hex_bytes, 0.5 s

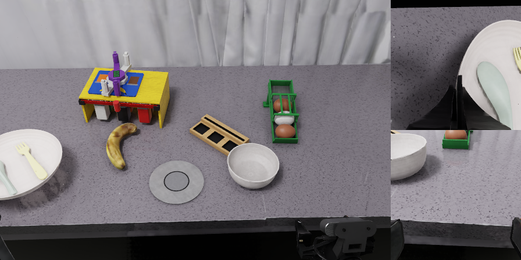R 274 686 428, -10 34 94, 100 4 9, 100. L -523 650 530, 9 73 67, 83 -43 36, 4. Camera 726, 0 69 72, 100 0 0

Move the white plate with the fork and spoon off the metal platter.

80080080080080080000082D6CF81E85B7FE7DAFFF
